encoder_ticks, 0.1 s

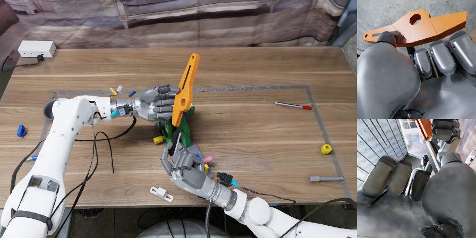R joints -35 -43 -80 -84 -146 -65 -8, 430 31 181, 94 24 24, 33 -75 -57, 11, tips -38 -151 232, -37 -173 233, -14 -141 137, 7 -140 130, 21 -146 122. L joints 21 21 21 -64 -42 55 -61, 543 7 281, -35 -68 64, 9 -71 -70, 14, tips -55 158 216, -56 179 216, -25 149 131, -6 151 126, 10 156 118. Camera 37 28 877, 57 -1 -82, -3 -100 0
1646,1555,1139,1090,383,1313,1955,11,-38,-151,232,-37,-173,233,-14,-141,137,7,-140,130,21,-146,122,2291,2291,2287,1322,1569,2673,1353,14,-55,158,216,-56,179,216,-25,149,131,-6,151,126,10,156,118

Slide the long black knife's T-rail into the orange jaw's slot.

1649,1551,1140,1082,382,1317,1958,0,-38,-151,232,-37,-173,233,-14,-141,137,7,-140,130,21,-146,122,2291,2291,2287,1322,1568,2673,1353,0,-55,158,216,-56,180,216,-25,149,131,-6,151,126,10,156,118
